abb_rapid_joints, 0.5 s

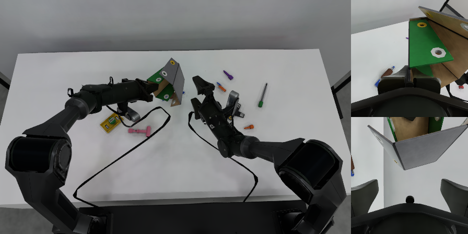R joints 35 115 -48 21 -51 87, 411 -19 221, 88 43 -19, 22 -3 97, 99. L joints -6 109 -64 -84 42 -87, 430 121 220, 44 -72 -53, -64 -67 37, 3. Camera 20 38 954, 38 2 -93, -1 -100 -2
T_ROB_R: MoveAbsJ [34.6,115.5,-47.9,21.0,-50.9,86.6], vmax, fine, tool0;
T_ROB_R: g_MoveTo 99.4;
T_ROB_L: MoveAbsJ [-6.4,109.1,-63.9,-84.0,41.6,-87.4], vmax, fine, tool0;
T_ROB_L: g_MoveTo 3.0;

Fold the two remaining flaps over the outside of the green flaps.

T_ROB_R: MoveAbsJ [35.1,117.8,-49.1,18.8,-53.2,89.7], vmax, fine, tool0;
T_ROB_R: g_MoveTo 99.1;
T_ROB_L: MoveAbsJ [-6.4,109.1,-63.9,-84.1,41.6,-87.0], vmax, fine, tool0;
T_ROB_L: g_MoveTo 0.0;
